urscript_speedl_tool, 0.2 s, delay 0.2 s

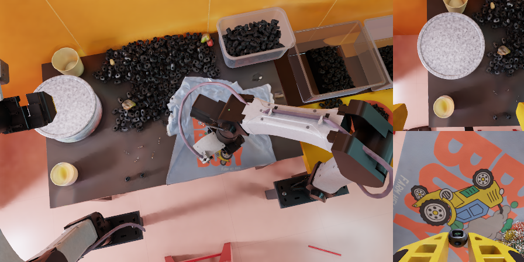R 78 782 181, -4 100 -5, -60 2 80, 15. L -359 514 187, -9 88 47, 98 0 20, 94. Camera 834, 0 96 27, 100 0 0

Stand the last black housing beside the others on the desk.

speedl(in_tool([0.096, 0.024, 0.027, -0.02, 0.45, 0.08]), a=5) # right
rq_move(228) # right
speedl(in_tool([0.000, 0.000, 0.000, 0.00, 0.00, 0.00]), a=5) # left
rq_move(0) # left
